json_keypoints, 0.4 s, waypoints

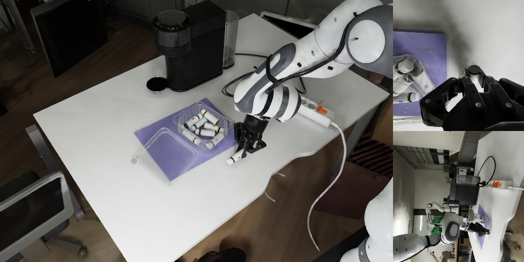R 503 31 24, -5 33 -94, -99 -12 1, 23. Camera -30 518 959, 56 -32 -76, -50 -87 0
{"arm": {"points": [509.4, -8.3, 137.6, 524.3, 33.8, 24.2, 482.0, 28.7, 24.7]}}

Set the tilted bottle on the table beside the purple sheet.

{"arm": {"points": [514.2, -8.6, 131.6, 519.5, 33.9, 19.0, 499.6, 31.8, 19.1]}}
